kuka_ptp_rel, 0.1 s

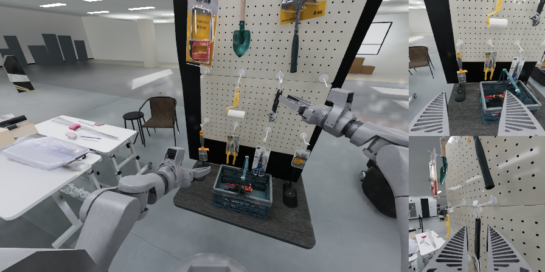R joints -77 -22 25 -109 27 -31 41, 437 -306 621, 88 46 11, 46 -88 -6, 42. L joints 99 8 10 -144 -3 63 -8, 300 71 376, 83 -33 -44, -36 -93 2, 119. Base. Camera -231 23 821, 87 1 -50, 1 -100 0

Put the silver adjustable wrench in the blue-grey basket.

R: PTP_REL {A1 0.91, A2 -0.12, A3 -0.77, A4 0.83, A5 0.00, A6 -0.02, A7 0.01}
R: GRIP(32.8)
L: GRIP(119.0)
